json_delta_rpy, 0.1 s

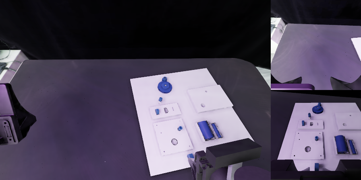R 237 -179 57, 76 9 -64, 12 -99 0, 32. L 332 256 214, 74 2 -68, 1 -100 -2, 73. Camera 215 6 491, 55 -5 -84, -8 -100 1

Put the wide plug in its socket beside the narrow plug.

{"right": {"position": {"x": 1.2, "y": -1.9, "z": -1.9}, "rotation": {"roll": 0.1, "pitch": 0.1, "yaw": -0.9}}, "left": {"grip": 1.00}}
